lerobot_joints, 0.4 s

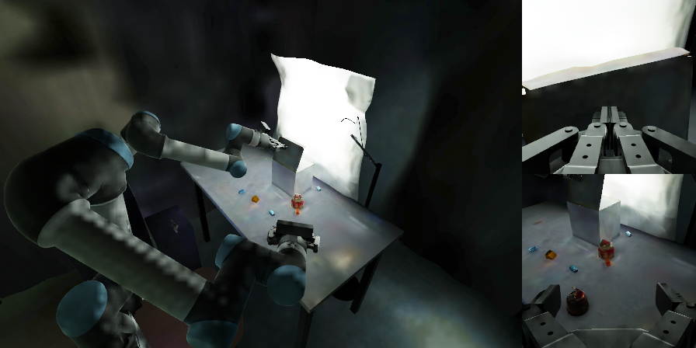R joints -234 -81 109 -105 -25 -103, 577 -432 290, 68 61 -41, 67 -75 -1, 85. L joints -201 -39 65 -180 -89 0, 936 40 264, 85 -31 -43, -34 -94 0, 1. Camera 176 -805 873, 49 67 -57, 81 -59 0
{"right_j1.pos": -233.6, "right_j2.pos": -81.2, "right_j3.pos": 108.9, "right_j4.pos": -105.1, "right_j5.pos": -24.9, "right_j6.pos": -103.4, "right_grip.pos": 100, "left_j1.pos": -200.9, "left_j2.pos": -39.4, "left_j3.pos": 64.5, "left_j4.pos": -179.9, "left_j5.pos": -89.1, "left_j6.pos": -0.4, "left_grip.pos": 2}

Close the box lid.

{"right_j1.pos": -233.7, "right_j2.pos": -81.4, "right_j3.pos": 108.9, "right_j4.pos": -105.0, "right_j5.pos": -24.9, "right_j6.pos": -103.5, "right_grip.pos": 100, "left_j1.pos": -199.4, "left_j2.pos": -27.6, "left_j3.pos": 51.1, "left_j4.pos": -178.3, "left_j5.pos": -90.5, "left_j6.pos": 0.3, "left_grip.pos": 0}
